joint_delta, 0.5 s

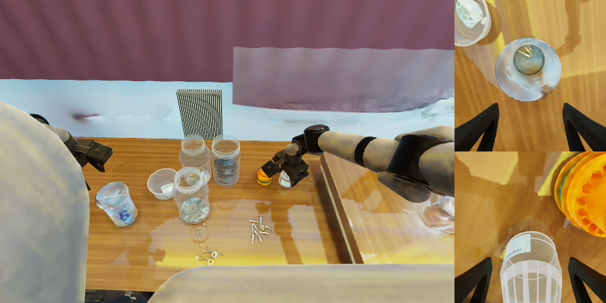R joints -44 15 -55 -45 -38 -6 -61, 564 -158 30, -1 -1 -100, 89 45 -1, 72. L joints -53 74 -64 -78 0 -24 -64, 432 410 203, -5 -20 -98, -97 23 0, 59. Torso joints 685. Base. Camera 64 58 672, 70 0 -71, -1 -100 0

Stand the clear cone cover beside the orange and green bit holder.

R496515483469527508499501 L500500500500500500500501 B500500500
